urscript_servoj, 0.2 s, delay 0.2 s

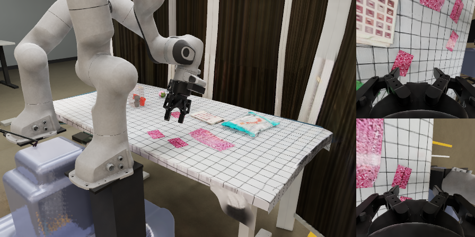R joints -7 -9 -2 -159 -5 126 40, 270 -301 103, -41 0 -91, -91 0 41, 85. L joints -18 44 -15 -84 -2 106 15, 516 -103 82, -41 0 -91, -91 0 41, 85. Camera -533 -980 524, 72 59 -37, 63 -77 0
servoj([-0.1177, -0.1609, -0.0349, -2.7741, -0.0827, 2.1994, 0.6997]) # right
rq_move(0) # right
servoj([-0.3218, 0.7633, -0.2617, -1.4728, -0.0365, 1.8508, 0.2585]) # left
rq_move(0) # left

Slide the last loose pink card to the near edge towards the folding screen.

servoj([-0.3376, 0.8118, -0.2570, -1.5379, -0.0352, 1.9706, 0.2568]) # left
